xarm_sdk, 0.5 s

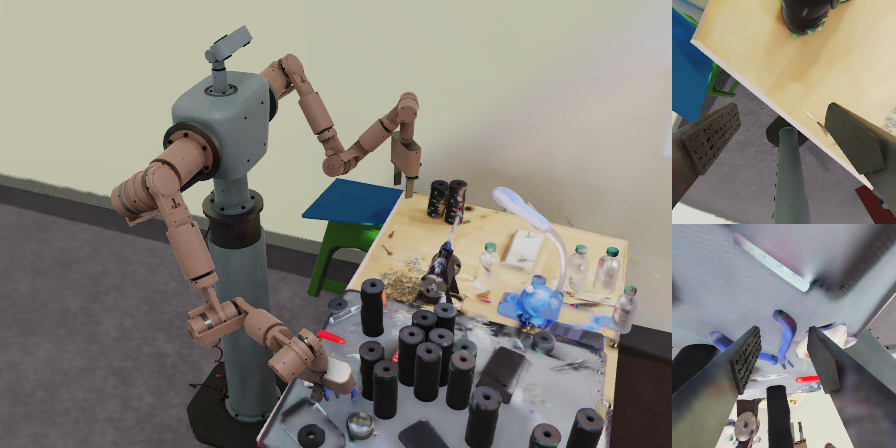R 472 -433 36, -4 42 -90, -100 4 6, 45. L 427 416 123, 0 2 -100, 65 -76 -2, 82. Camera 869 -1475 1293, -28 78 -56, 94 34 0
right.set_servo_cartesian([471.7, -432.7, 36.3, 175.9, 24.9, -94.2])
right.set_gripper_position(463)
left.set_servo_cartesian([427.2, 416.4, 122.6, -179.1, -0.8, 40.5])
left.set_gripper_position(847)

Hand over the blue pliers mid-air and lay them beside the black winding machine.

right.set_servo_cartesian([470.3, -428.8, 29.9, 175.9, 25.0, -94.1])
right.set_gripper_position(0)
left.set_servo_cartesian([427.0, 416.4, 122.5, -179.1, -0.8, 40.5])
